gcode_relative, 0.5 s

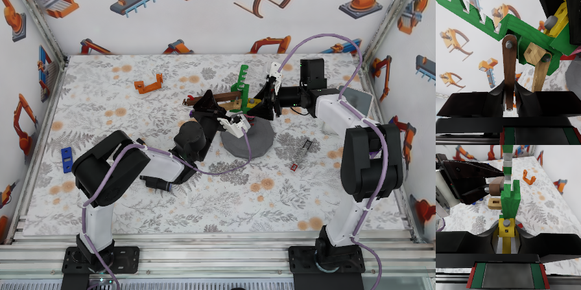R 405 -110 164, 18 94 -29, 98 -19 0, 34. L 420 7 191, 91 -39 12, -7 -44 -89, 18. Camera -177 -3 948, 50 -1 -87, 0 -100 1

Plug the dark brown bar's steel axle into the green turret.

T1 G91 G1 X0.0 Y0.0 Z0.0 A0.0 B0.0 C0.0 S0.0
T2 G91 G1 X5.8 Y-1.7 Z0.1 A0.0 B0.0 C0.0 S0.0
